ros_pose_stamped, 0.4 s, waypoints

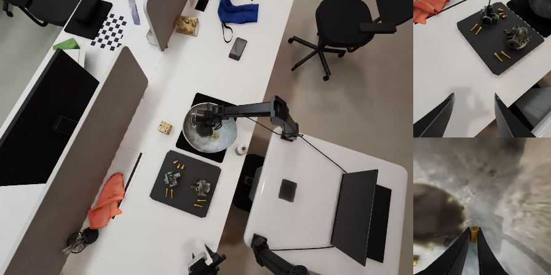R 467 -224 23, 24 -16 -96, 40 -88 25, 14. L 286 377 168, 54 -39 -74, -58 -81 0, 59. Camera 378 61 967, 6 -19 -98, -94 -34 1
right_pose: {position: {x: 0.4668, y: -0.2243, z: 0.0225}, orientation: {x: 0.965, y: 0.217, z: 0.102, w: 0.108}}
right_gripper: {position: 0.0139}
left_pose: {position: {x: 0.2863, y: 0.3771, z: 0.1682}, orientation: {x: 0.889, y: -0.286, z: 0.341, w: 0.109}}
left_gripper: {position: 0.0595}

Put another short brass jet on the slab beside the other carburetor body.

right_pose: {position: {x: 0.4552, y: -0.1876, z: 0.1175}, orientation: {x: 0.943, y: 0.304, z: 0.119, w: 0.067}}
right_gripper: {position: 0.0000}
left_pose: {position: {x: 0.2864, y: 0.3772, z: 0.1685}, orientation: {x: 0.889, y: -0.285, z: 0.341, w: 0.109}}
left_gripper: {position: 0.0602}
